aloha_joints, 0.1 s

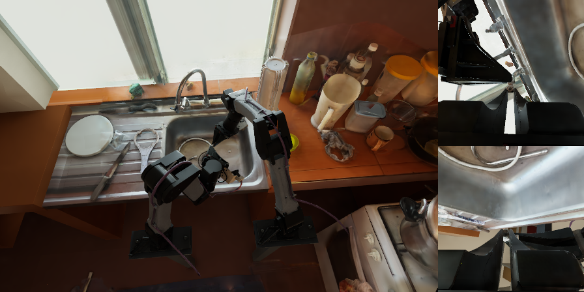R joints 19 133 108 -68 -26 70, 372 4 226, -17 40 -90, -80 -59 -11, 9. L joints -47 110 23 66 -27 101, 340 22 228, 90 -30 -32, -17 42 -89, 9. Camera -162 12 1085, 52 -2 -86, -8 -100 -2
[-0.819, 1.913, 0.409, 1.144, -0.470, 1.756, 0.10, 0.324, 2.317, 1.893, -1.182, -0.448, 1.229, 0.10]

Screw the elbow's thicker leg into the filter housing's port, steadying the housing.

[-0.821, 1.907, 0.407, 1.128, -0.470, 1.752, 0.00, 0.324, 2.317, 1.894, -1.183, -0.447, 1.229, 0.48]
